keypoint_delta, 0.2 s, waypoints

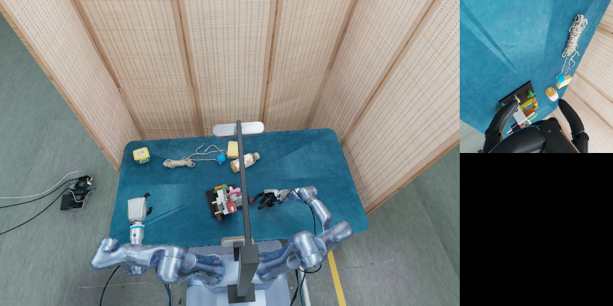R 129 1319 525, -96 0 -28, -20 70 68, 89, tips -42 82 132, -51 153 137, -52 87 95, -55 85 65, -70 83 53. L -403 1200 491, 46 69 56, -12 -57 81, 51, tips 25 94 124, 45 132 141, 38 76 82, 48 74 63, 62 70 51. Camera 1406, -1 84 54, 100 1 0

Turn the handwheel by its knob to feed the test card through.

R497510505501496497499504503t500500500i500500500 L500500500499497504500502496t500500500i500499500l500500500
